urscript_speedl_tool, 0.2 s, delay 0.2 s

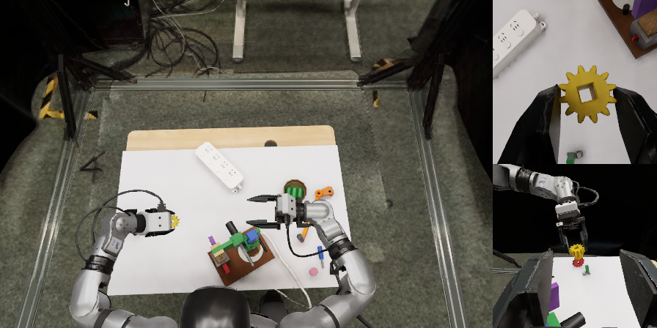R 6 859 227, -100 0 3, 3 -2 100, 51. L -222 988 231, 62 75 23, 7 24 -97, 39. Camera 1196, -1 92 38, 100 1 0

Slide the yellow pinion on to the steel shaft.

speedl(in_tool([0.000, 0.002, -0.001, 0.00, 0.00, 0.00]), a=5) # right
rq_move(92) # right
speedl(in_tool([0.115, -0.014, 0.016, -0.08, 0.49, -0.16]), a=5) # left
rq_move(255) # left
